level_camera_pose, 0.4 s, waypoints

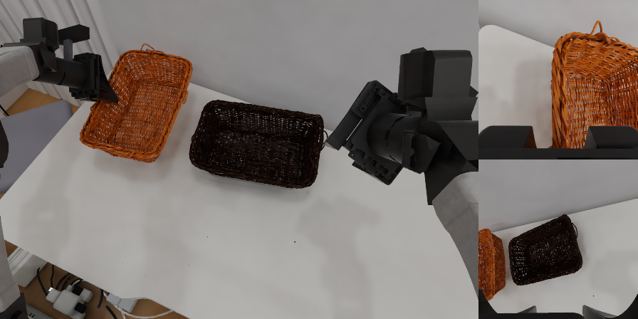R 160 474 301, -8 75 66, 82 42 -39, 56. L -315 690 593, 49 73 47, 87 -42 -26, 13. Camera 802, 0 85 52, 100 0 0
R540618325492575566582542461056 L421672398549573547587458474013

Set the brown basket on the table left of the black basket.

L420683397549574545587457476000
